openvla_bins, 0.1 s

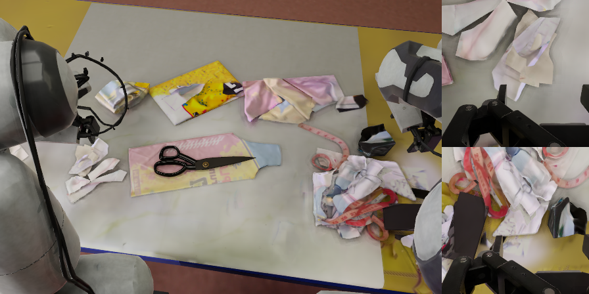R 414 -30 888, 0 51 86, -18 -85 50, 88. L -389 -19 1056, 1 50 86, -100 -5 3, 81. Camera 968, 0 -51 -86

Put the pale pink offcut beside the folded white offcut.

128 128 128 128 128 128 254 128 119 113 128 129 128 255
